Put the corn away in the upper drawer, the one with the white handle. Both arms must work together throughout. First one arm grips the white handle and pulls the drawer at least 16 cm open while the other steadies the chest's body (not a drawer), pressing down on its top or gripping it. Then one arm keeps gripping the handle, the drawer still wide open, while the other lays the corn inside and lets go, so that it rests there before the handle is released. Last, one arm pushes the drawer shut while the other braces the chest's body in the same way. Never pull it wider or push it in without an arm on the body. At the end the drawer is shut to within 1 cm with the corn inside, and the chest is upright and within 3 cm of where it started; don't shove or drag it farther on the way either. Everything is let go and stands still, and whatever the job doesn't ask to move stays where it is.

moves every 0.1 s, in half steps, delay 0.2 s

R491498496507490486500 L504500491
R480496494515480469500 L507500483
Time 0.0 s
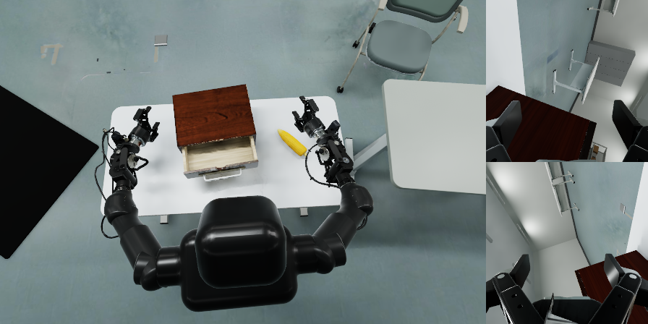C571 R560747402459514590520405524088e597718286 L404758398526532591488407536088e401714282

R468490491519474460500 L510502459501502498500
R456484488521470457500 L514502442501506498500
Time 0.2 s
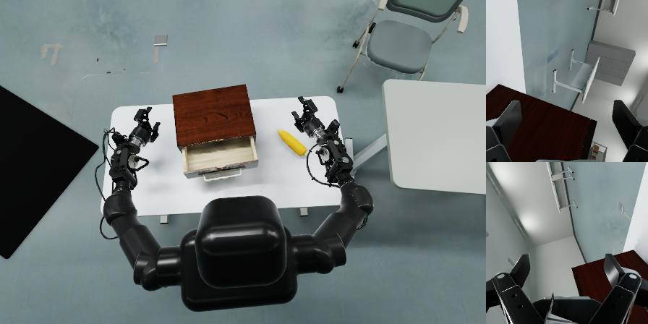C571 R558747401455514588512403521088e597717286 L405758397526532591488407536088e400714281

R437478483525466452500 L524506408501510498500
R425478480527464448500 L528506387503512499500
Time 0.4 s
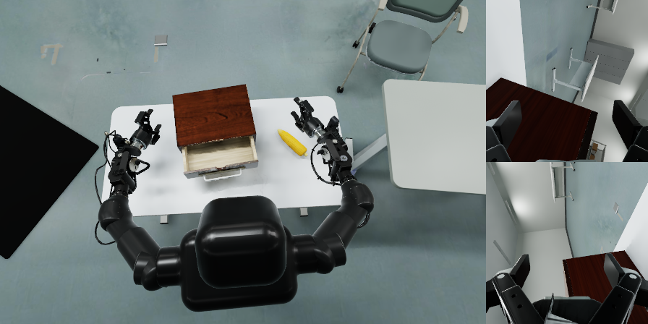C571 R554746400449515584495401515088e597715288 L408758393528531591488407535088e396714276

R414476475529462445500 L533512369503514499500
R411476475530460443500 L534512364503514499500
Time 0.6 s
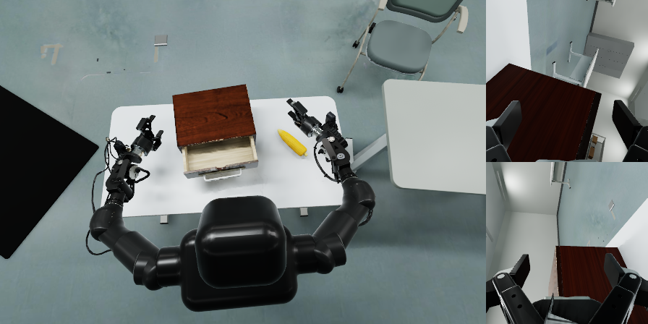C571 R548745397441518579476403504088e597712289 L411757384532529590488407534088e391713268

R409474474530460443500 L538514362501516498491
R409476474530460443500 L539516360501516498491
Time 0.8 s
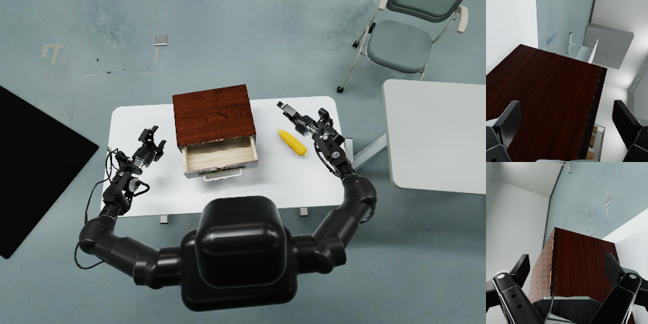C571 R537743394434525570452413486088e597707292 L417757368538526589490406532088e385710257

R408480473530458443500 L539514360501516498486
R407482475530458443500 L540516362501518498491
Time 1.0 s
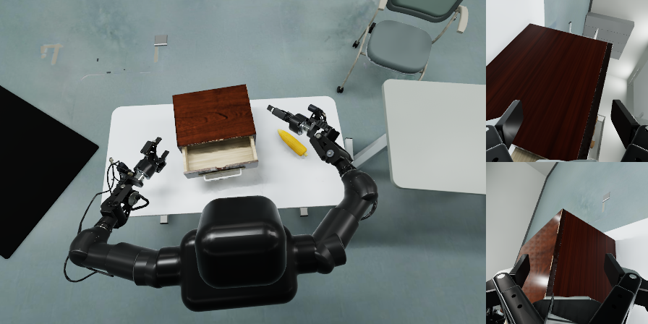C571 R528742391430533564438427470088e596703295 L421758355544524587491405531081e382706249

R403488473529460445500 L538516365501518498486
R402492471528462447500 L541514364499518497491
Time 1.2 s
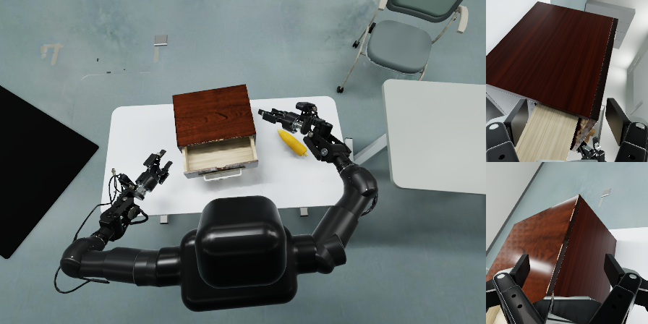C571 R522741389429539559432441457088e594700297 L425758345548523585492405530075e380703245

R404498471526464450500 L548514376499516497486
R408502473523466453500 L553514386501516498491e505502446
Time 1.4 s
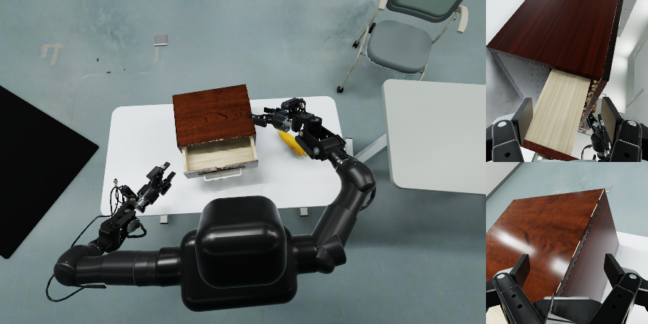C571 R513741387431548554428460443088e590696301 L429759332554521582493405529067e379700240

R420510476520468458500 L585512422502516497486e510530452
R429516477518472462500 L610518445499514494491
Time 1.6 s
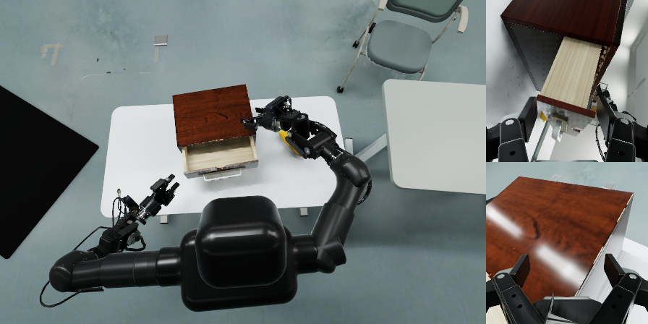C571 R504742384434556550430479432088e585692305 L435760320559520578495404528059e379698236

R446518484511484479500 L629502489503514492493
R454518487504494493500 L635496517504514493500
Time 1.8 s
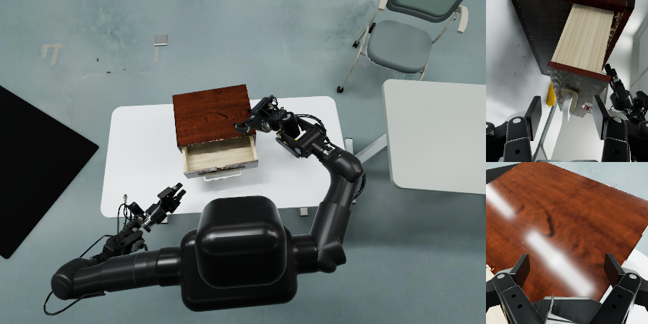C571 R497743382437562547436494424088e580689308 L443762313564519575497404528051e380701232

R472522491 L623492538506514494500
R479520491 L609490545506512494500e539584528
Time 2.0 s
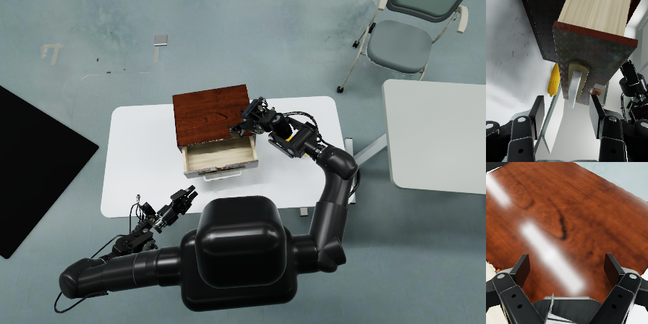C571 R492744380439564547439500421088e576689309 L456763312568519571497404528047e382708233

R491518496 L581494548505506496500e537570527
R497518498 L560496547
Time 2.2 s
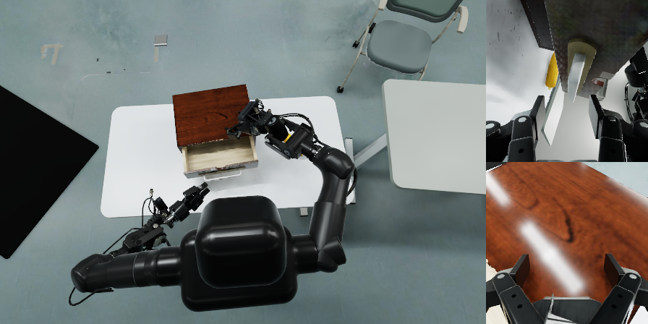C571 R489746380439564547439501420088e574690310 L468763315571517568498404527047e385716235

R500512500 L536498536
R500506500 L524498525
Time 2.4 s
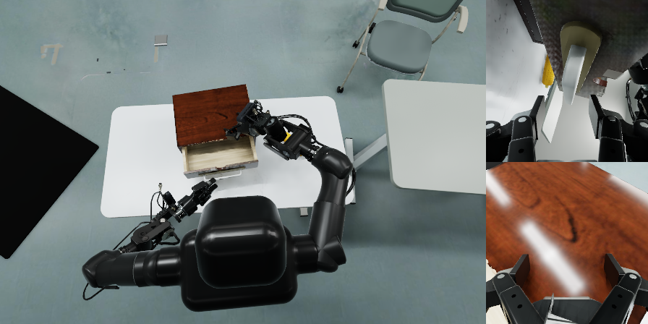C571 R488748379439564547439500420088e573691310 L476763321572516567497403526047e389723239

R501504498 L510500514
R501504498 L504500505
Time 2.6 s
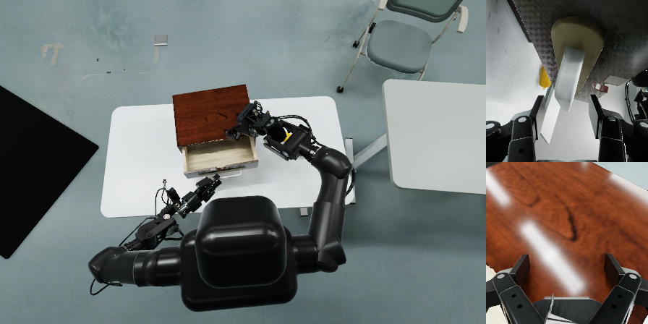C571 R488748379439564547439500421088e573691310 L478763323573515567497403525047e391725240

R501504498
R501504498
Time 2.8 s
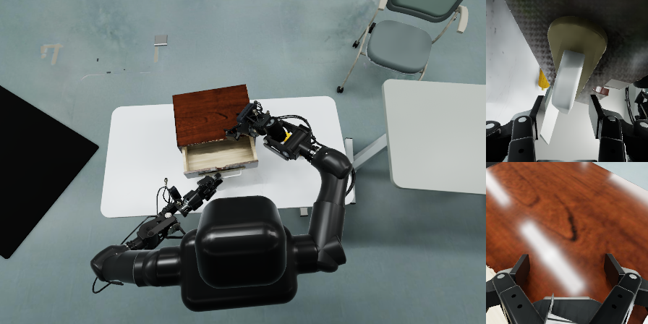C571 R488748379439564547439500421088e573691310 L479763324573515567496403525047e391726241

R501504498
R501504498
R501504498
R501504498
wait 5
R501504498 L502500501500500500460
R501506498 L502500501500500500460
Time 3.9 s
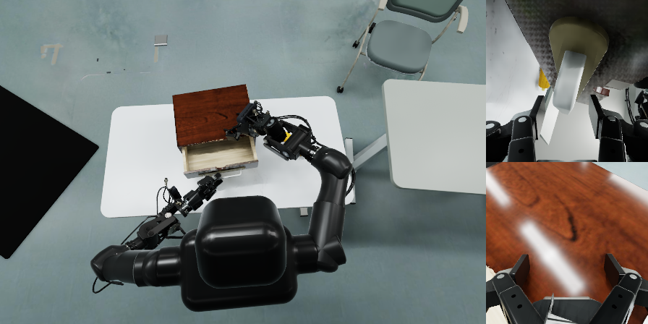C571 R488748379439564547439500421088e573691310 L479763324572515567496403525047e391726241

R501506498 L502500501500500500466
R501506498 L502498501500500500485
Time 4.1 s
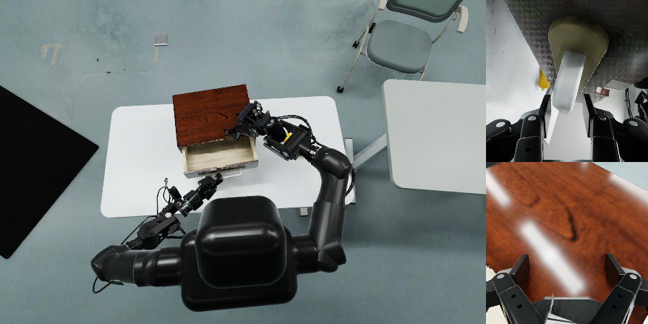C571 R488748379439564547439500421088e573691310 L479763324572515567496403526025e392726241

R501506498 L502496501501500498487
R501506498 L502496501501500498487
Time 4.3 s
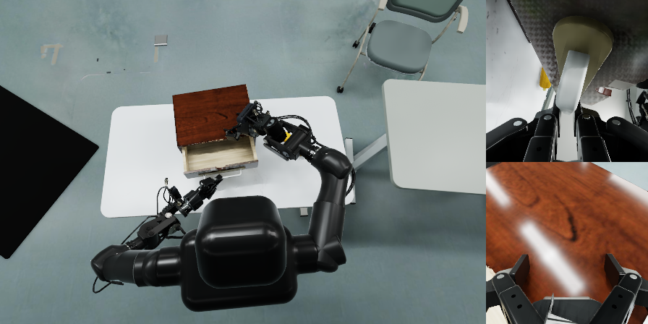C571 R488748379439564547439500421088e573691310 L479763324572515567497403526014e392726241

R501506498 L502496489501500498487
R501506498 L505496477
R501506498 L507496457
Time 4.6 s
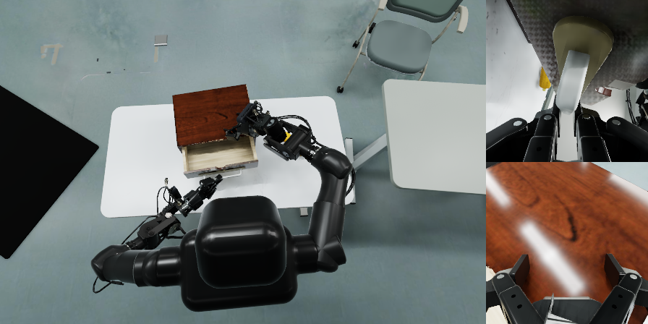C571 R488748379439564547439500421088e573691310 L479763324572515567497403526014e392727241

R501506498 L510496444
R501506498 L510496444
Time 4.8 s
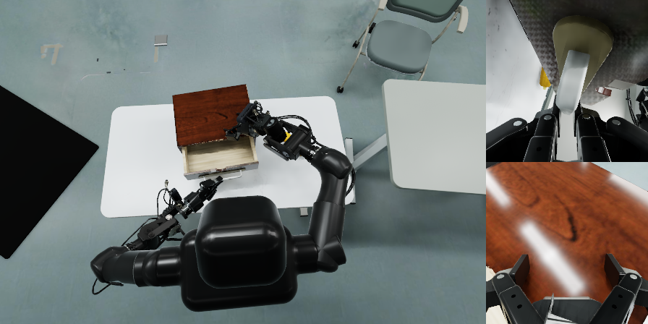C571 R488748379439564547439500421088e573691310 L480763321572515567497403525014e391726239

R501506498 L508496451
R501506498 L507496464
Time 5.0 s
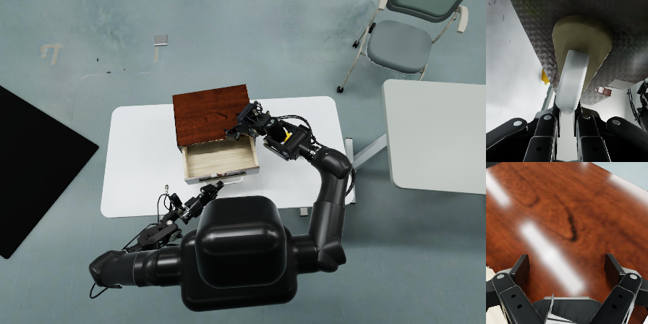C571 R488748379439564547439500421088e573691310 L480763316572515568497403525014e391725237

R501506498 L505496474
R501502498 L503496488
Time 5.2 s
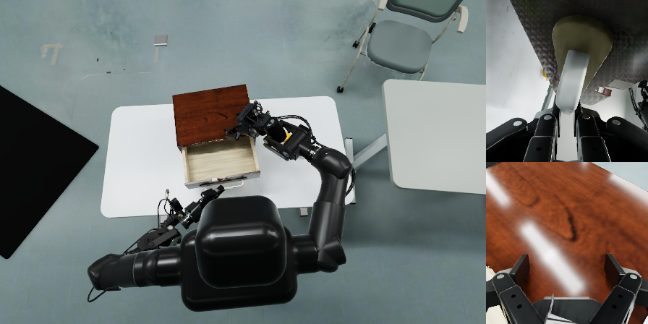C571 R488748379439564547439500421088e573691310 L481763312572515567497403525014e391725234

R501496498 L502496494
L501496498
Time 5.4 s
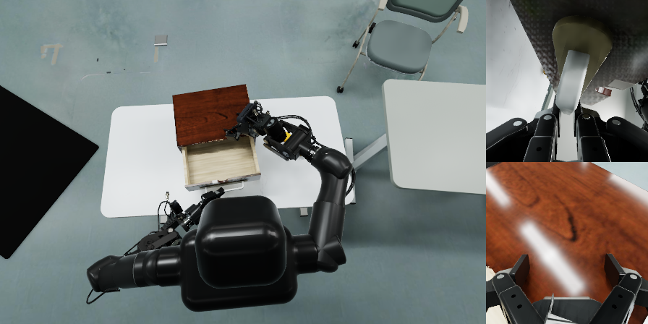C571 R488748379439564547439500421088e573691310 L481763310572515567497403525014e390724233

L501496498
L501496498
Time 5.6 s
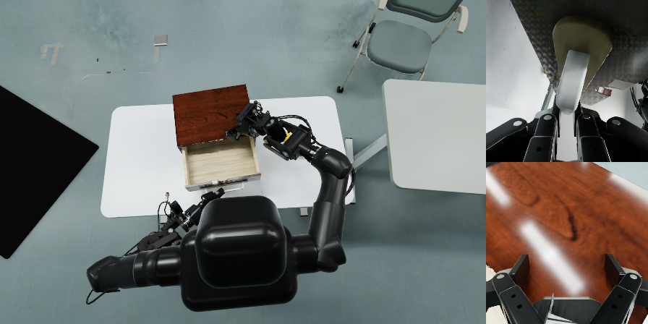C571 R488748379439564547439500420088e573691310 L481763309572515567497403525014e390724233

L501496498
L501496498
